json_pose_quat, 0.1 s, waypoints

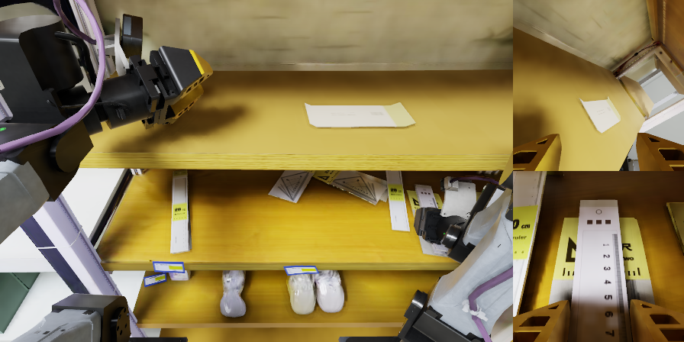R 276 -377 17, 82 -16 -56, -19 -98 1, 35. L 247 89 350, 60 -80 -1, -50 -39 77, 45. Camera -155 6 526, 76 1 -65, 0 -100 -1
{"right": {"position": [0.276, -0.377, 0.017], "rotation": [0.047, 0.878, -0.082, 0.468], "gripper": 0.035}, "left": {"position": [0.247, 0.089, 0.350], "rotation": [0.553, 0.712, -0.013, 0.434], "gripper": 0.045}}

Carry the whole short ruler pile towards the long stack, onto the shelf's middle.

{"right": {"rotation": [0.045, 0.879, -0.081, 0.467], "gripper": 0.022}, "left": {"position": [0.247, 0.090, 0.350], "rotation": [0.552, 0.712, -0.012, 0.434]}}
